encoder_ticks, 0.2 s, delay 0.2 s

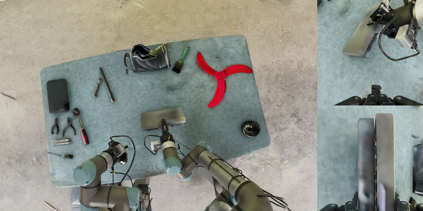R joints 123 -74 136 -190 -112 116, 425 42 100, 69 1 -73, 73 0 69, 52. L joints 77 -120 130 -113 -107 -131, 336 257 250, 16 -34 -93, -90 -43 0, 0. Camera 390 76 1233, 13 -2 -99, -17 -99 0
3452,1203,3596,-113,774,3367,52,2922,680,3522,758,829,562,0

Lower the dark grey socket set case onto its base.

3501,1316,3645,-377,690,3355,11,2922,680,3522,758,829,562,0
